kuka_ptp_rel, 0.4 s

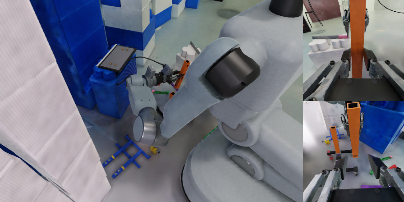R joints -55 14 -18 95 41 23 -40, 357 -207 289, 28 84 -46, 96 -27 10, 47. L joints 41 -72 8 -68 -15 -17 73, 374 -127 285, -21 -96 -18, -97 23 -11, 24. Camera -143 566 1000, 50 -44 -75, -66 -75 0

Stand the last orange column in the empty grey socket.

R: GRIP(47.6)
L: PTP_REL {A1 -3.27, A2 -1.09, A3 5.16, A4 5.71, A5 -7.12, A6 -4.73, A7 0.39}
L: GRIP(0.0)
